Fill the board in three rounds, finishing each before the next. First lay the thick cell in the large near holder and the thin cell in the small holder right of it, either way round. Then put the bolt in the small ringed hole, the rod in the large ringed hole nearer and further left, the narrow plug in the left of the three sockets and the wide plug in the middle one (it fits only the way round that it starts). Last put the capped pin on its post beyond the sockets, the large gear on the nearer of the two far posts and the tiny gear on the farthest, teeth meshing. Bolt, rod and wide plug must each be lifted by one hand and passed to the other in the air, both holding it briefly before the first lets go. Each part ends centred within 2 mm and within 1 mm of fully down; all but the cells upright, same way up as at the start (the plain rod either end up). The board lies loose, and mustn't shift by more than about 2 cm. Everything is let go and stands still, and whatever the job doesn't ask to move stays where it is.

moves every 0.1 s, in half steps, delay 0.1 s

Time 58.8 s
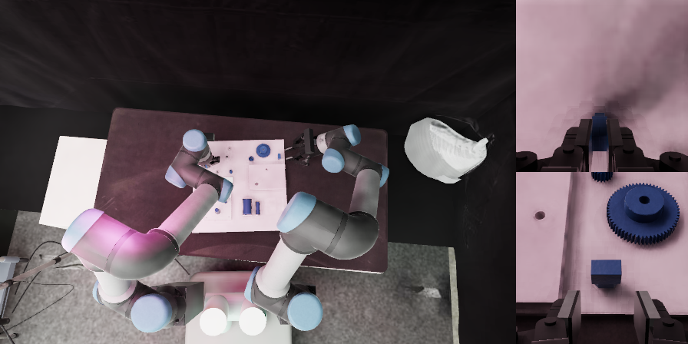C575 R535848359429570497497500600031 L452852349500600499600500498008

L500500500500500500492
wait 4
L500490500
L500482500
L505468484
L509456467502498500492
L519460432502494500492
L524468402500492500492
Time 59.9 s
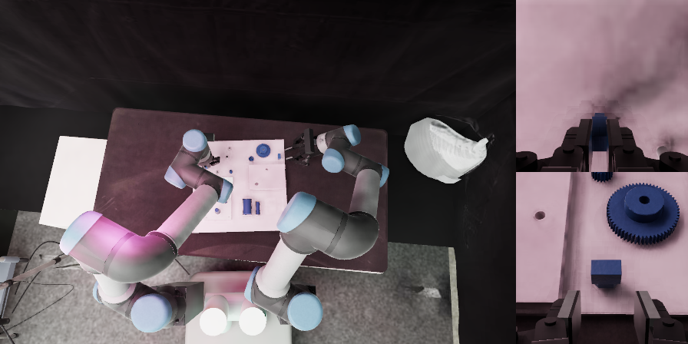C575 R535848359429570497497500600031 L452850347500600499600500498008

L526484394500492500492
L524498396500492500492
L518506422500494500492
L512510449
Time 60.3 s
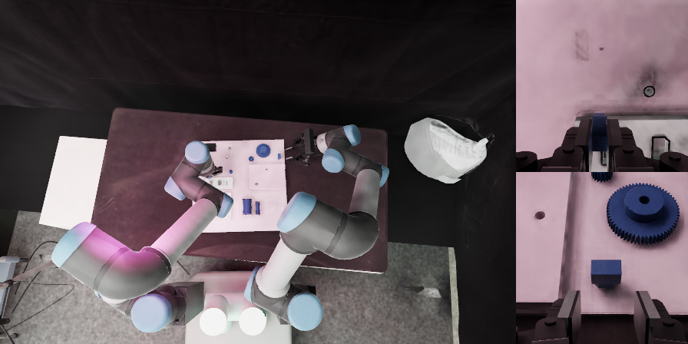C575 R535848359429570497497500600031 L455847335500600499600500501008

L506508471
L503504486
L502500494
hold
